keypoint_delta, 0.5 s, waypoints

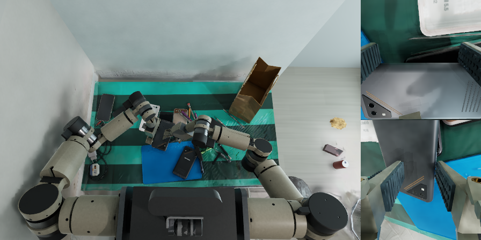R -56 1174 264, -51 86 -6, 82 47 -32, 34. L -131 1200 298, -3 100 1, 33 0 94, 76. Camera 1226, 1 95 30, 100 -1 0

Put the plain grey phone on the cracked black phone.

R505500522501500498495498511 L502500519493500500510499495
